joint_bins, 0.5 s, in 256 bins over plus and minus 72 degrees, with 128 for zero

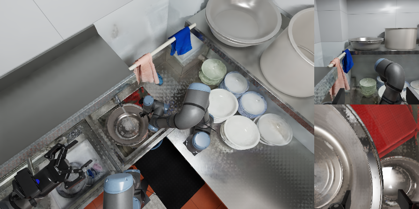R joints -60 -111 -130 -25 96 44, 453 -167 -35, 1 12 -99, -24 -96 -11, 71. L joints -37 -89 -47 -217 51 175, 288 185 744, 5 -99 -10, -100 -5 -1, 88. Camera 97 14 1311, 26 -22 -94, -64 -76 0

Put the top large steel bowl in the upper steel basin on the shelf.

129 118 128 138 128 129 204 128 128 128 128 128 128 255
